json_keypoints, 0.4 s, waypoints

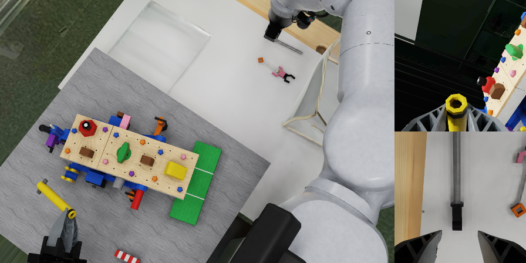R 269 -557 67, 5 2 -100, -11 99 1, 30. L 360 117 333, 46 -89 -4, -36 -14 -92, 16. Camera 124 22 1240, 13 -19 -97, -83 -56 0
{"right": {"points": [262.9, -558.9, 186.8, 271.3, -581.6, 66.7, 265.8, -532.1, 67.3]}, "left": {"points": [305.0, 223.2, 338.0, 353.8, 114.2, 316.1, 366.7, 119.3, 349.8]}}

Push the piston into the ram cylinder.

{"right": {"points": [261.6, -560.6, 181.7, 268.8, -584.6, 61.7, 262.9, -534.8, 61.9]}, "left": {"points": [305.0, 223.1, 338.0, 356.6, 115.2, 323.9, 363.7, 118.1, 342.4]}}
